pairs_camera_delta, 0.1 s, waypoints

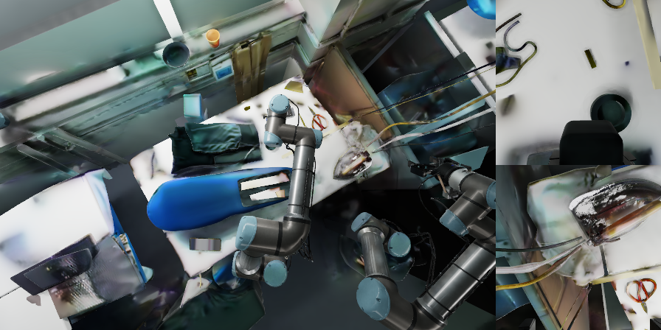R 706 -19 949, -9 -37 93, -98 22 -1, 88. L 121 -194 1179, 0 13 99, 24 96 -13, 46. Camera 1364, 0 -13 -99

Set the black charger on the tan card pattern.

R: grip=+1 | L: position x=+8 y=+81 z=-32 rotation rx=-0.2 ry=+0.0 rz=+0.2 grip=-16
